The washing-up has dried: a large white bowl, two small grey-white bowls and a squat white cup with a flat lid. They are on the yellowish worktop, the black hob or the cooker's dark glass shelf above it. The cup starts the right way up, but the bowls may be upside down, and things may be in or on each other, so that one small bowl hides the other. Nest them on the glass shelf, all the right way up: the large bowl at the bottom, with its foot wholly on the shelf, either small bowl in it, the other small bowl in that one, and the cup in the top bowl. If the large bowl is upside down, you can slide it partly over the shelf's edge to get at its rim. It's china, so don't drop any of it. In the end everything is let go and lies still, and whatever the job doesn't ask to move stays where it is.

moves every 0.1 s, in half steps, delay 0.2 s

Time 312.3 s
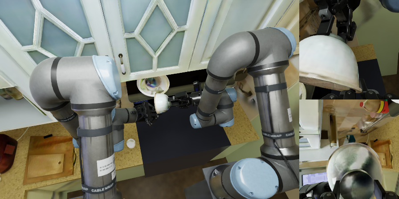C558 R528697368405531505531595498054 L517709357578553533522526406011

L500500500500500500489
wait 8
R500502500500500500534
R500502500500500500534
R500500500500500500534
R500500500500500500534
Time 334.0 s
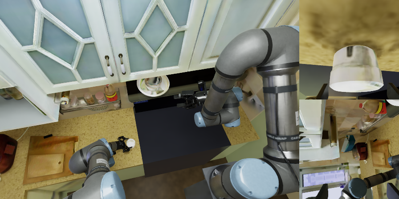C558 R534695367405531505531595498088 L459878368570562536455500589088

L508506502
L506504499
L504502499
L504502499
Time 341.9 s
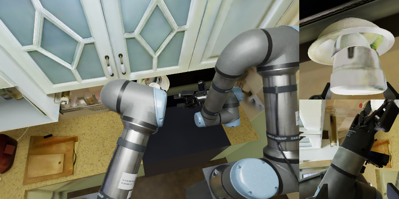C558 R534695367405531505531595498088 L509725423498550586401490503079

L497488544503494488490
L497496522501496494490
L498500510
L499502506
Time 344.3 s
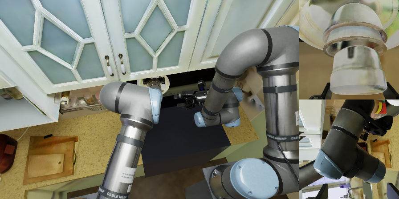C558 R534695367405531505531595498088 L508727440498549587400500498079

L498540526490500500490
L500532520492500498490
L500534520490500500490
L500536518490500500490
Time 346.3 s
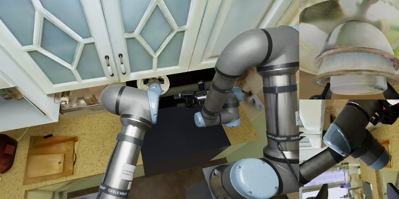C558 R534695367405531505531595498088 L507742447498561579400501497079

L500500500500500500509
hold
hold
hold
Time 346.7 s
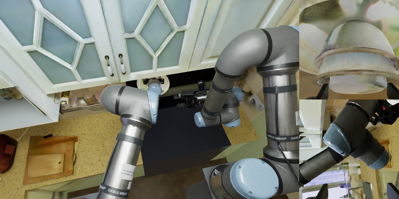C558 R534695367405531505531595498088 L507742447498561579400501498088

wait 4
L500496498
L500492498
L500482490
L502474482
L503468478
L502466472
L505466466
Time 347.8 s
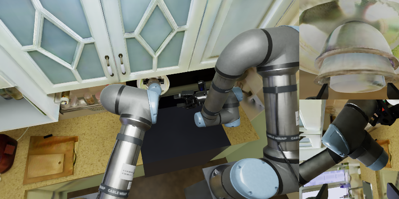C558 R534695367405531505531595498088 L507741445498562579400500497088

L504466464
L504464460
L505470466
L505470466
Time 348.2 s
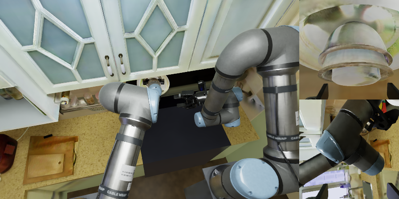C558 R534695367405531505531595498088 L507737441498562579400500497088

L505470466
L504476472
L504480480
L504486489
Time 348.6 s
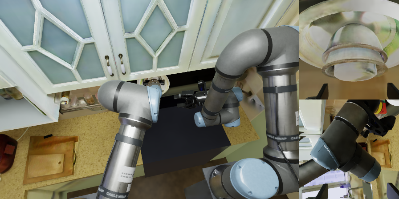C558 R534695367405531505531595498088 L507734437498562579400500497088

L503490495
L502492498
L502494498
L504496501
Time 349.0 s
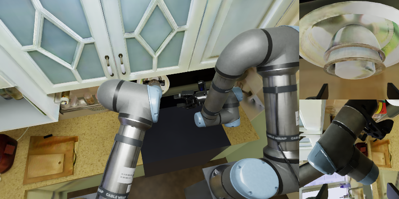C558 R534695367405531505531595498088 L507733436498562579400500497088

L504496501
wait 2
L503494488502500500500
L505484456508498502500
L504466413516496501500
L504448368524494501500
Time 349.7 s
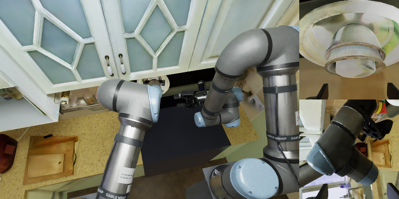C558 R534695367405531505531595498088 L508732435498561579400500497088

L498430336531494500500
L494424329531492498500
L490432353527494500500
L491450396518496500500
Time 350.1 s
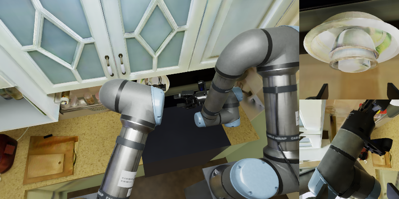C558 R534695367405531505531595498088 L508726419496553585400500495088

L495468438510498500500
L497482467
L499492484
L500496492
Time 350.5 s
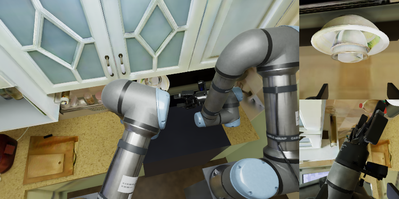C558 R534695367405531505531595498088 L507720407495546588400501494088

hold
hold
hold
hold
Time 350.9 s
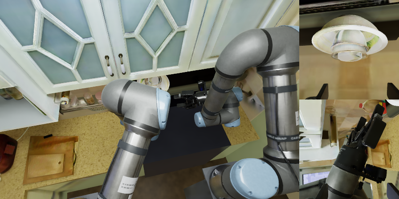C558 R534695367405531505531595498088 L507720406495546589400501494088

hold
hold
hold
hold
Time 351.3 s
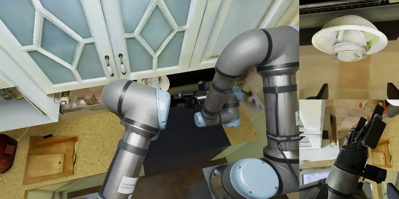C558 R534695367405531505531595498088 L507720406495546589400501494088

hold
hold
hold
hold
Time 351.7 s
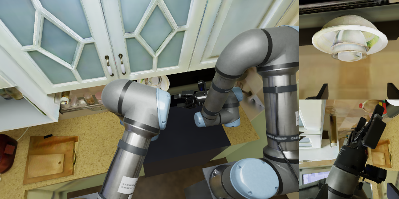C558 R534695367405531505531595498088 L507720406495546589400501494088

hold
hold
hold
hold
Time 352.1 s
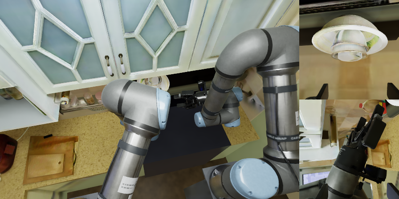C558 R534695367405531505531595498088 L507720406495546589400501494088

done
